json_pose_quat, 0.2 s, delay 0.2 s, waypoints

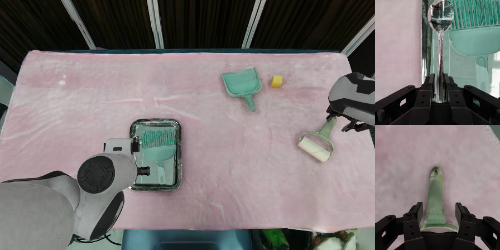R 550 -502 69, 0 0 -100, -63 -77 0, 48. L 367 180 59, 23 2 -97, 7 -100 -1, 13. Camera 204 -6 833, 39 2 -92, 3 -100 -1
{"right": {"position": [0.550, -0.502, 0.069], "rotation": [0.002, 0.942, -0.336, 0.000], "gripper": 0.048}, "left": {"position": [0.367, 0.180, 0.059], "rotation": [0.008, -0.993, -0.032, -0.116], "gripper": 0.013}}

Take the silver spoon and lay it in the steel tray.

{"right": {"position": [0.553, -0.504, 0.065], "rotation": [-0.001, 0.941, -0.338, -0.002]}, "left": {"position": [0.366, 0.181, 0.060], "rotation": [0.004, -0.993, -0.030, -0.115], "gripper": 0.000}}
